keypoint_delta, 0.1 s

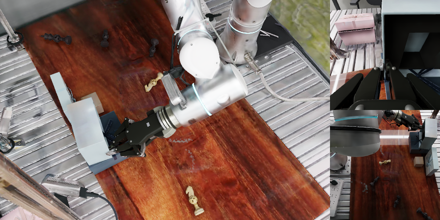R -142 878 313, -84 45 -32, -35 1 94, 3. Camera 1007, 2 89 46, 100 -2 0

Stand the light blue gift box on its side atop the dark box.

R500500500505500488496500512
